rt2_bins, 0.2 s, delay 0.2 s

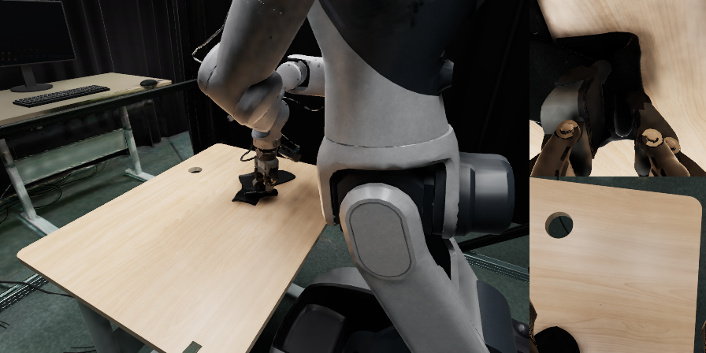R 459 -249 187, 80 10 -60, 13 -99 2, 121. L 248 -83 25, 0 0 -100, -91 41 1, 9. Camera -130 619 503, 42 -77 -47, -88 -48 1

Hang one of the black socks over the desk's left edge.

0 128 128 128 128 128 128 0 129 131 150 127 128 128 255
